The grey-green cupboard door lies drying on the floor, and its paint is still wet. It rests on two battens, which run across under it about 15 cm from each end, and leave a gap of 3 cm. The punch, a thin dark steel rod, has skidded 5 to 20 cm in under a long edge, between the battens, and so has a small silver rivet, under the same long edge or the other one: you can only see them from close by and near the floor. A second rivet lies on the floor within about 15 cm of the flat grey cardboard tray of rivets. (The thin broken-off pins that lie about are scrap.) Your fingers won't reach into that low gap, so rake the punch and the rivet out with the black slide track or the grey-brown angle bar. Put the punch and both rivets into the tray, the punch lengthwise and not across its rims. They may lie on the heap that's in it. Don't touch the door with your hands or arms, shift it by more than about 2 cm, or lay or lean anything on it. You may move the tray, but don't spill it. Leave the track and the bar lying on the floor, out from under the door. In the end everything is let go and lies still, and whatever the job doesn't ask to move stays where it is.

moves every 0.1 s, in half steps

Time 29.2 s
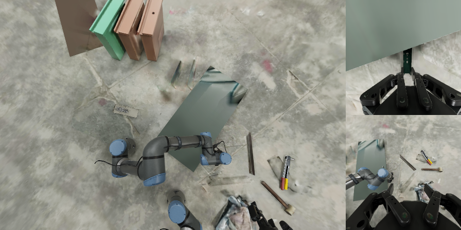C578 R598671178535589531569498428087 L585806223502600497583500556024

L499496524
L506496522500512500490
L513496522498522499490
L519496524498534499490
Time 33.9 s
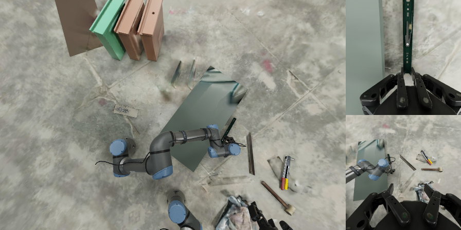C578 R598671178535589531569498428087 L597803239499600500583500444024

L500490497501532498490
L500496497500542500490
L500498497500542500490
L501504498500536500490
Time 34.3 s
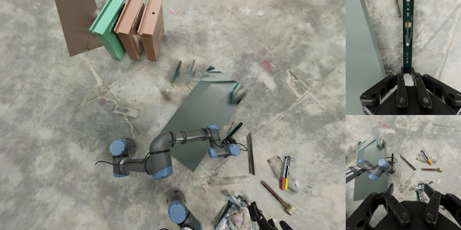C578 R598671178535589531569498428087 L597802239499600500569501428024

L501514498499528502490
L501520498499516502490
L500520497497508500490
L498514499
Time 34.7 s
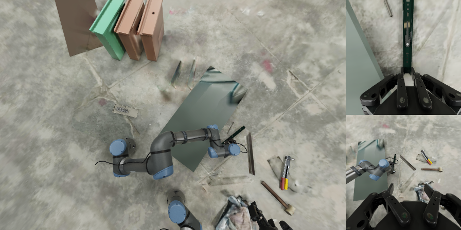C578 R598671178535589531569498428087 L597805239499600500560500420024

L498512499
L500506500499500502517
L500504500499500502517
L500502500499500502517
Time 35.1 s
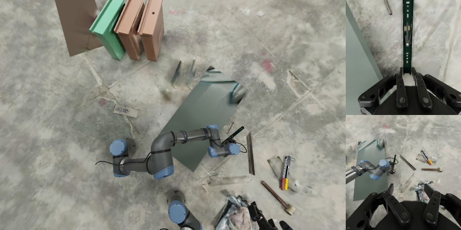C578 R598671178535589531569498428087 L597806239498600499560500420035

L500500500500500500511
hold
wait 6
L498480499
L498460499
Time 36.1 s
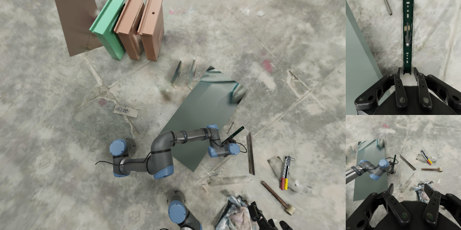C578 R598671178535589531569498428087 L596805239498600499560500420041

L516434519500500500484
L536420542501500498484
L531442538501500498484
L511480518
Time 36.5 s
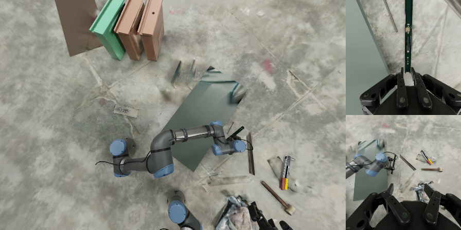C578 R598671178535589531569498428087 L601794244499600499560500420025

L499504502
hold
hold
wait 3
L508502509500498500500
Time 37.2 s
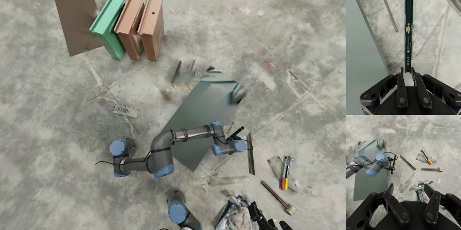C578 R598671178535589531569498428087 L601794244499600499560500420025

L533504532504490498500
L564508565506480495500
L586512595510470493500
L593516612510464490500
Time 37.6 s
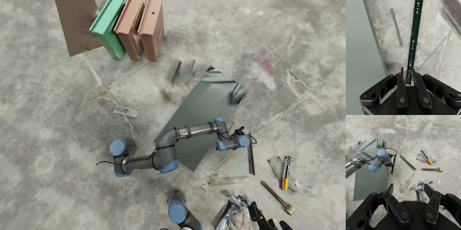C578 R598671178535589531569498428087 L612796257502600503570501428025

L587518618511462488500
L572520611511466488500
L553518592510472490500
L533512560506482495500
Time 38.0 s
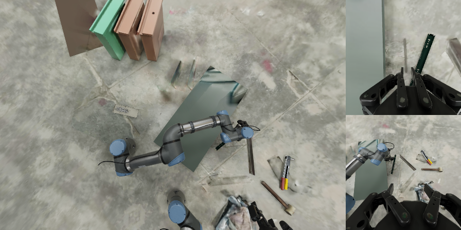C578 R598671178535589531569498428087 L625799275507599511583500444025

L512506527502490497500
L502502507
hold
L503492500
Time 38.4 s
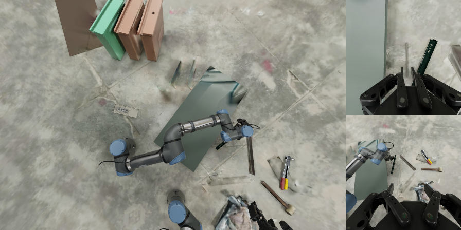C578 R598671178535589531569498428087 L626800277507599512584500446025

L501494498
L501496498
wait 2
L500504497499500502500
L500512497
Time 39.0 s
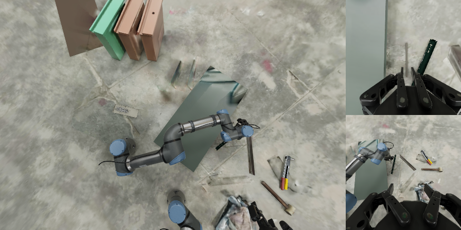C578 R598671178535589531569498428087 L626800277507599511584500446025

L498520496495500504500
L496528495495500504500
L498530496
L498528499
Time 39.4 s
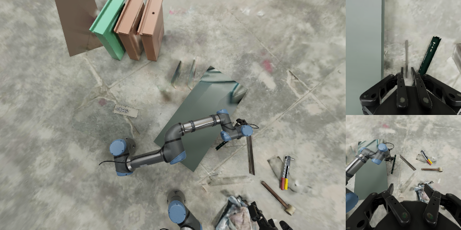C578 R598671178535589531569498428087 L625804277505599509584500446025

L500522500
L498516499
L500508500500500500476
L500504500500500500476
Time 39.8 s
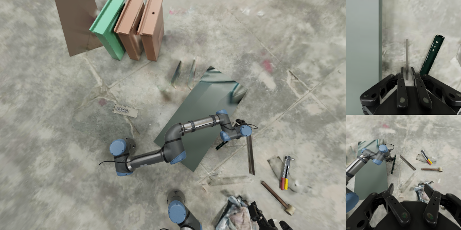C578 R598671178535589531569498428087 L625807277505599509584500446016

L500502500500500500477
L500502500500500500492
L500502500500500500495
L500502500500500500495
L498502499500500500495
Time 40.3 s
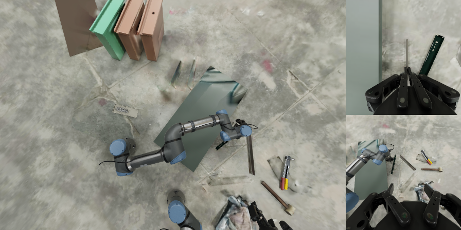C578 R598671178535589531569498428087 L625807277505599509584500446006

hold
hold
hold
hold
L498480499
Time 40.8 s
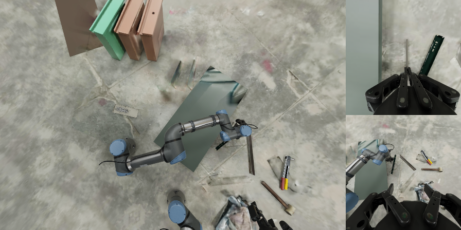C578 R598671178535589531569498428087 L625807277506599509584500446005

L498460499
L484428478
L471408458
L459398442
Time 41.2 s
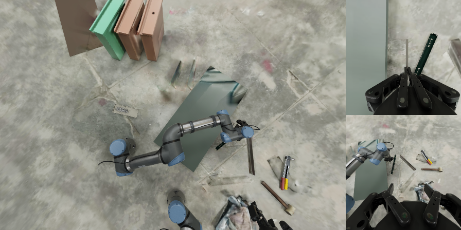C578 R598671178535589531569498428087 L622795272505599509584501446005

L459398442
L473434462
L488468483
L501494498
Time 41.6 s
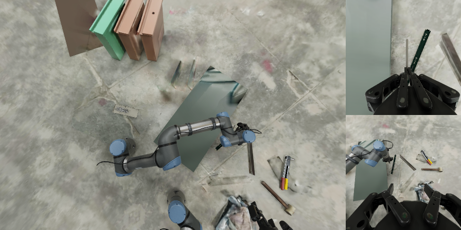C578 R598671178535589531569498428087 L618785266505599509584500446005

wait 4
L498498509500498500495
L490494537500494500495
L473490580500488500495
L452482627500480500495
L432476661500474500495
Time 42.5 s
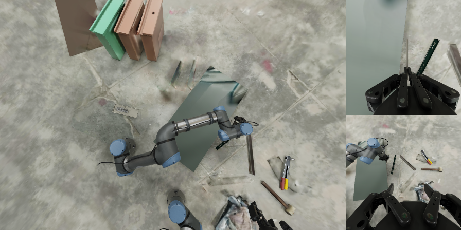C578 R598671178535589531569498428087 L613784278504599509588501452005

L408474693498468499495
L378472716498464499495
L347472730500460500495
L315470736500456500495
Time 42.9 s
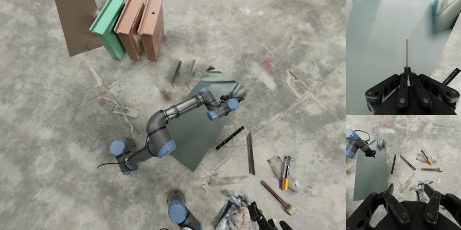C578 R598671178535589531569498428087 L593780315502600509596500472005

L283474732501452498495
L351482646501468498495
L332484634500466500495
L292486637500460500495
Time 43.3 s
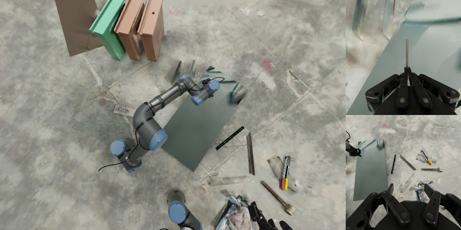C578 R598671178535589531569498428087 L557776351500600510600501499005

L313490620500464500495
L302490597501462498495
L267494588500456500495
L288496576500462500495
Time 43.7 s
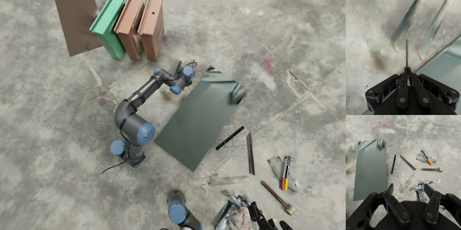C578 R598671178535589531569498428087 L521775369497600510598500522005

L291500548500462500495
L266506529501458498495
L289506522500460500495
L301508498501462498495
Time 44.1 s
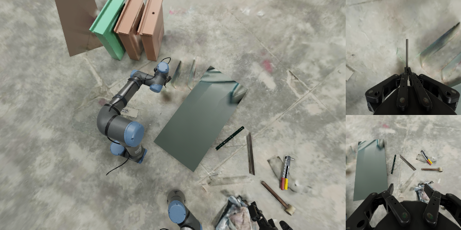C578 R598671178535589531569498428087 L479776376495600509588500547005

L285516476500458500495
L212528447500442500495
L244532418500444500495
L272538397502446501495
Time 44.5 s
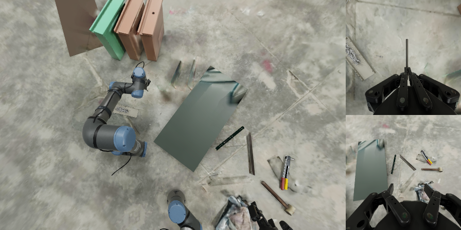C578 R598671178535589531569498428087 L434781366492600506568500573005

L304542385502448501495
L336544379500452500495
L367544378500456500495
L395544384500460500495
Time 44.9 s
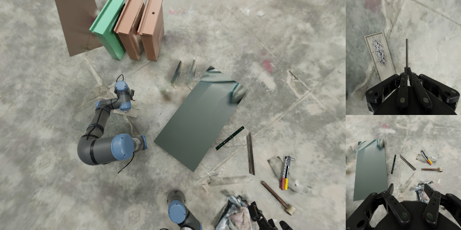C578 R598671178535589531569498428087 L407788347491599504546501589005

L419540394502464501495
L438536409501470498495
L459530424501476498495
L474524445500484500495
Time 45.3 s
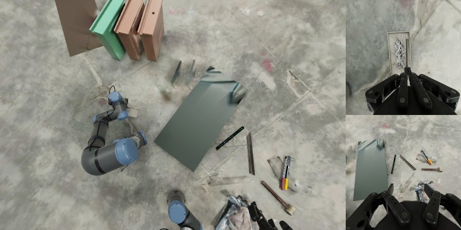C578 R598671178535589531569498428087 L394795328490600503527500596005

L485516466500490500495
L494506485
L498502496
hold
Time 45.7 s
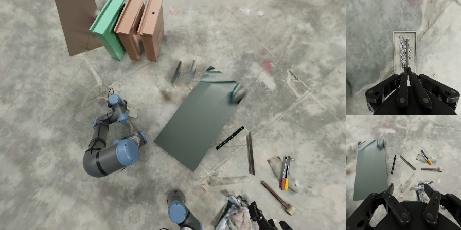C578 R598671178535589531569498428087 L393796325490599502524500597005

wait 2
L500506497
L499510494
L498518493
L498522493
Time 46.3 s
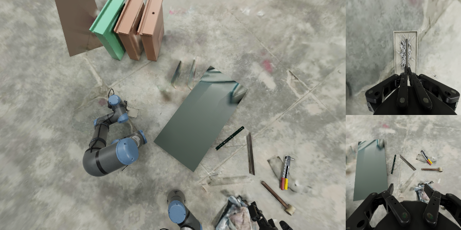C578 R598671178535589531569498428087 L392798325490599502524500597005

L498522496
L501520498
L500516500
L500512500
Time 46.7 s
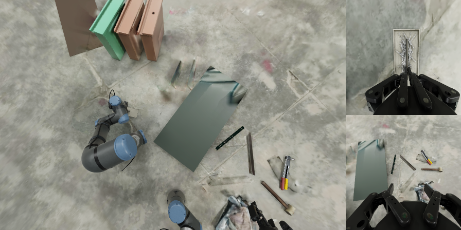C578 R598671178535589531569498428087 L392802324490599502524500597005

L500506500500500500514
L501502498500500500513
L501502498500500500513
hold
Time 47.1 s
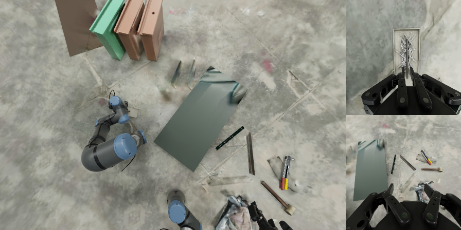C578 R598671178535589531569498428087 L392802324490599502524500597019

hold
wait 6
L500480500
L500460500
L508442519502482501506
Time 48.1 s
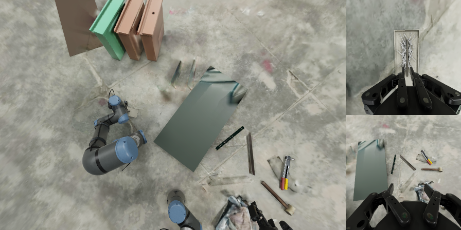C578 R598671178535589531569498428087 L392798324490600502523500597018

L518442533504466501506
L516462529508424499506
L506484512512394497500
L499498502508418499500
